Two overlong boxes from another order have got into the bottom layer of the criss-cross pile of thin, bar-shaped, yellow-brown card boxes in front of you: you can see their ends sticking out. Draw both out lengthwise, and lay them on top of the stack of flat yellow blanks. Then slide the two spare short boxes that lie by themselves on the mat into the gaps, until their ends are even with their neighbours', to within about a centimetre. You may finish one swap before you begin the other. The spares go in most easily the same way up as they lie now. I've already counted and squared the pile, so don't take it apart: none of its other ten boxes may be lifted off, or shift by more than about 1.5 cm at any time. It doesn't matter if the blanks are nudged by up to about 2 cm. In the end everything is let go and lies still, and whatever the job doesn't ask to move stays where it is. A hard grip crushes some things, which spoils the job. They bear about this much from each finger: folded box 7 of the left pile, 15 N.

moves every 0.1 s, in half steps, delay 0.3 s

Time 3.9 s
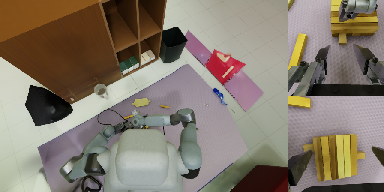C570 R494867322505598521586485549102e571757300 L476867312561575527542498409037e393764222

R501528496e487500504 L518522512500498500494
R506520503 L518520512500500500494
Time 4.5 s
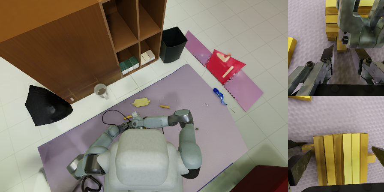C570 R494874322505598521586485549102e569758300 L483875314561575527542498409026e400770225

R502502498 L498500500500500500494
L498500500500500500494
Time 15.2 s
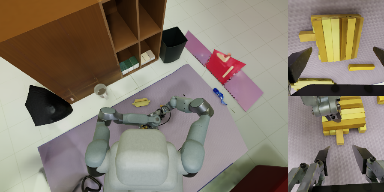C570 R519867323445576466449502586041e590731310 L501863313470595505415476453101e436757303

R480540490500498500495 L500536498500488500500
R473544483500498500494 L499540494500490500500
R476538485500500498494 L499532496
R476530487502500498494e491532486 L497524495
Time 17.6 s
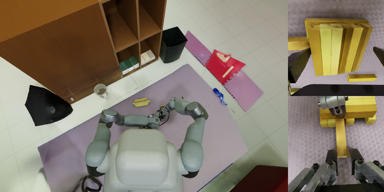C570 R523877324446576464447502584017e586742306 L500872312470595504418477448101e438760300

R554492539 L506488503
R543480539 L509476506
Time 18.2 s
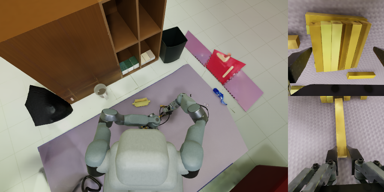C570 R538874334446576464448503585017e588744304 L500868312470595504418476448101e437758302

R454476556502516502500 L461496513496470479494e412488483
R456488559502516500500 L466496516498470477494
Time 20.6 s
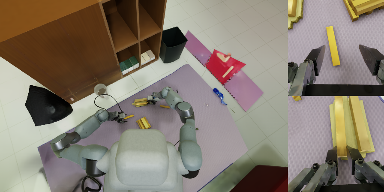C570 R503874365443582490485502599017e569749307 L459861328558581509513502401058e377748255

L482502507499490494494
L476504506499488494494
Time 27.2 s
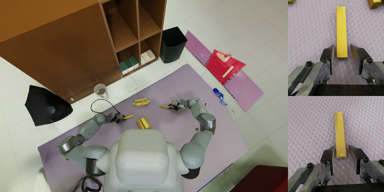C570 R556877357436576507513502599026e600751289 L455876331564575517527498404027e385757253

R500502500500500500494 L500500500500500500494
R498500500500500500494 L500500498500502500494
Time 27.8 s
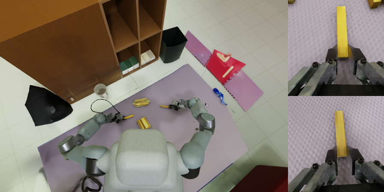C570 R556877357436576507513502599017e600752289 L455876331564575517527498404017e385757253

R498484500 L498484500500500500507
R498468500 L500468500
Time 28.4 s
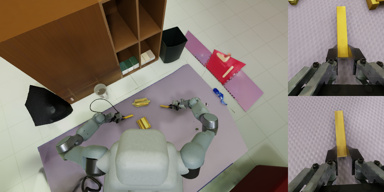C570 R556874357436576507514502599017e604749288 L454872331564575517527498404017e383755252

R506500501
R504500501
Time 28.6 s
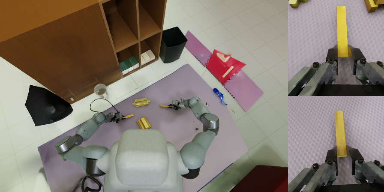C570 R555873357435576507513502599017e604748287 L455872331564575517527498404017e382755252

hold
hold
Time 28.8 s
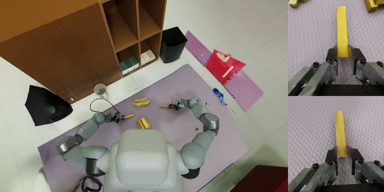C570 R555873357435576507513502599017e604748287 L455872331564575517527498404017e382755252

hold
hold
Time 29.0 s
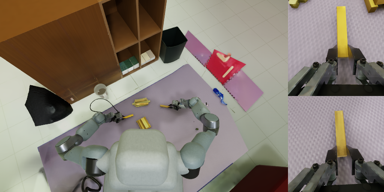C570 R556873357436576507513502599017e604748287 L455872331564575517527498404017e382755252

R500476500 L501498486500498500500
R500452500 L497496473500496500500
R486452489502488500500 L493496460500496502500
R468464474502476502500 L492496458500494502500
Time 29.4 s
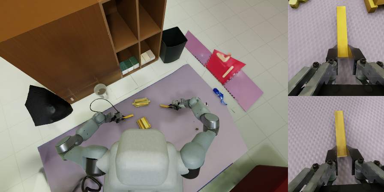C570 R556872356436577507513503599017e606747287 L455871330564575517528498404017e382754251

R457482461500468502500 L498494457500494500500
R461494458500466500500 L499496455500494500500
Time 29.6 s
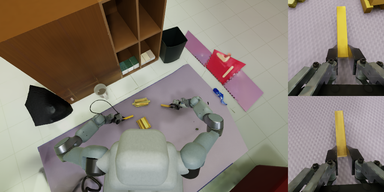C570 R557867356437577506511502599017e610744286 L454871326563575518530498405017e380753249

R452500454500466502500 L502496456500494500500
R448502451500466502500 L504496456500494500500
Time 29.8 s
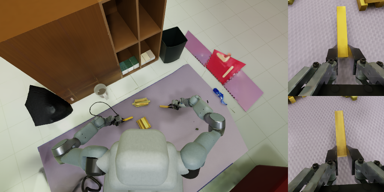C570 R553865352436577498500502600017e610742287 L454871322563575520532498405017e378751246

R450508454500468500500 L512496458500494500500
R448508453498468500500 L516498460500494500500
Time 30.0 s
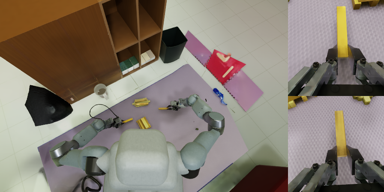C570 R549865347436577491487502599017e608742289 L454870318562575522534499406017e377750243

R446510453498470502500 L524498462498494498500
R447512457500472502500e475520505 L525500464498494500500
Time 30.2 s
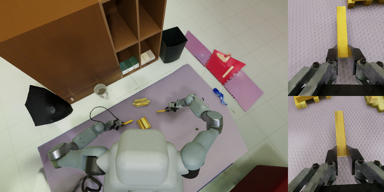C570 R544866342438577483476502597017e606742291 L455870314561575523537499407017e376748241

R455516457500474500500e475522503 L524504472500494500500
R454512463500478502500 L525504476500494500500
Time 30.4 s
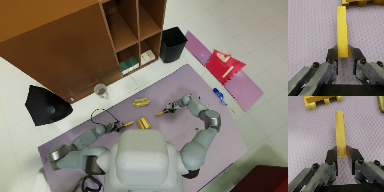C570 R539867337440577476465502594017e604744292 L457870310561575524539498408017e376748239

R465510471500484502500 L518506481
R478516479498492502500 L514510489
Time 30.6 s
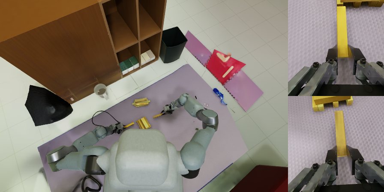C570 R535869333443577471457502590017e601745293 L459870308561575526541499409017e376748237

R485522485 L509514496
R487522485500496500500 L505516497
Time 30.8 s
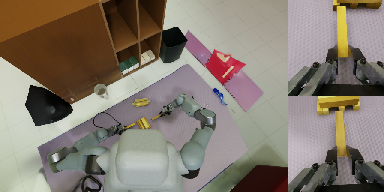C570 R531869330445577468451502587017e599747294 L461870306560575527543498410017e376749236

R492514490 L500510500
R493512493 L498510502
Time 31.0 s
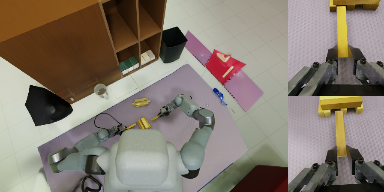C570 R530871329445577466450502587017e597748294 L463871305560575527543498410017e377750236

R495514495 L498510502
R495516493 L500512502
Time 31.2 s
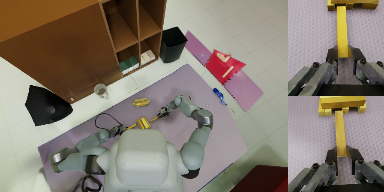C570 R529873329446577466449502586017e596749294 L463872305560575527543498410017e378750236

R495516495e485520491 L500512502
R495518495e485520491 L500512502
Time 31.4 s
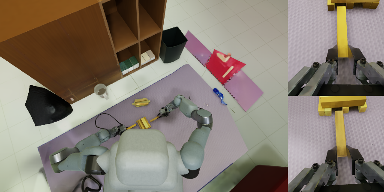C570 R529874328446577466449501586017e595749295 L463873305560575527543498410017e378751236

R491510496 L498510500
R494506497 L498506500
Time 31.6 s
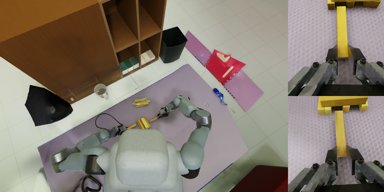C570 R529876328446577466448502586017e594751294 L464874306560575527543498410017e379752236

R496502497 L498504500
R494500497
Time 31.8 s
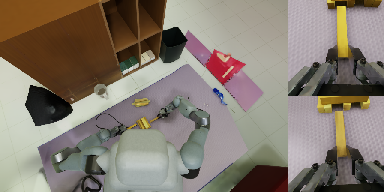C570 R528877328446577466449502586017e593752294 L464875306560575527543498410017e379752236

R494500497
R496500497
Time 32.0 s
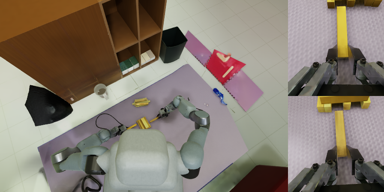C570 R529877328446577466449502586017e593752294 L464875306560575527543498410017e379752236

hold
hold
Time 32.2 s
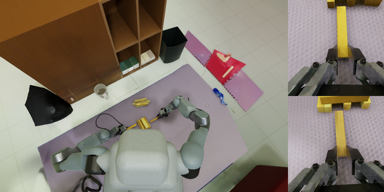C570 R528877328446577466449502586017e593752294 L464875306560575527543498410017e379752236

hold
R494500497498502500509 L507500503500500500509
R491502492 L517502509
R488502489 L518500510
R487500491 L515500509
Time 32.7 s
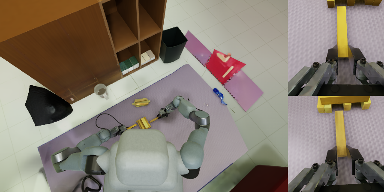C570 R528877328446577466449502586017e593752293 L464875306560575527543498410017e380753236

R487500491 L513500507
R490500490 L515500507
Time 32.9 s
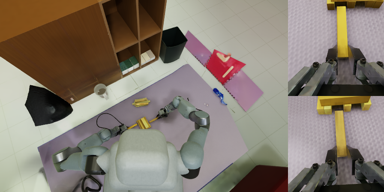C570 R526877327445576466450502586017e593753293 L466875307560575527543498410017e380754237

R495502493500500500514 L509500504500502500514
R503502496500500500509 L504500503500502500510
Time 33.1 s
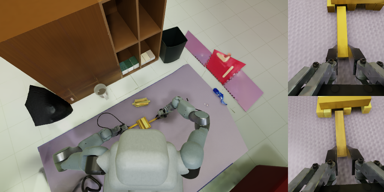C570 R525877326445576466450502586017e593753293 L467875308560575527543498410017e381755237

R504502499500500500505 L498500502500500500506
R504502499
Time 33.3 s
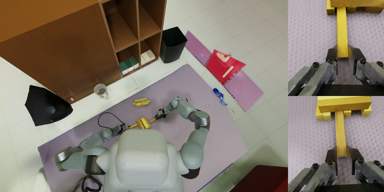C570 R523877325445576466450502586020e593753293 L469875308560575526542498409020e381755238

R504502499
R504502499
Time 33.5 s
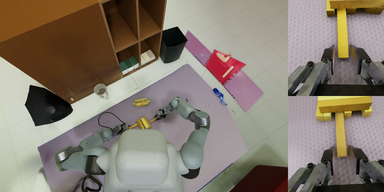C570 R523877325445576466449502586027e593753293 L469875308560575526542498409027e382755238

R512502502 L489502494
R519502508 L480502488
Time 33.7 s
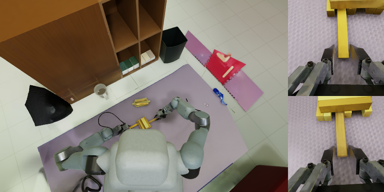C570 R523877325445576466450502586027e593753293 L469875308560575526542498409027e381755238

R519500508 L476502489
R513498509 L481500492
R509498508 L485500495
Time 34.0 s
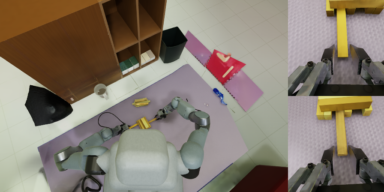C570 R526877326445576466449502586027e593753293 L467875307561575526542498409027e381755237

R510498510 L485500495
R506496511 L486500497
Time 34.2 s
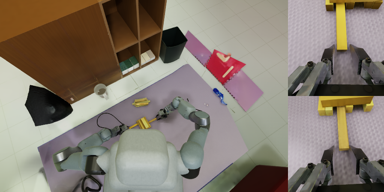C570 R527878326445576466449502586027e593753293 L465875306560575526542498409027e380754237

R504496511500500500495 L488500498500498500495
R502496509500500500495e499508494 L491500496500500500495
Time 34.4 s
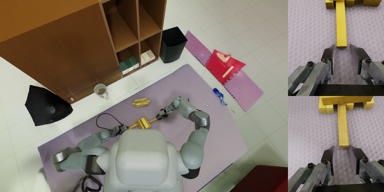C570 R528878326445576466449502586027e593753293 L464875305561575526542498409027e379753236

R500496508500500500495e499508494 L492500498500500500495
R495498503500502502495 L496500501500500500495
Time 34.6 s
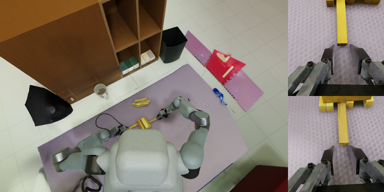C570 R529878327445576466449503586025e593753293 L463875305561575526542498409026e379752236

R498500500500500500495 L498500500500500500495
R498500500500500500495 L498500502500500500495
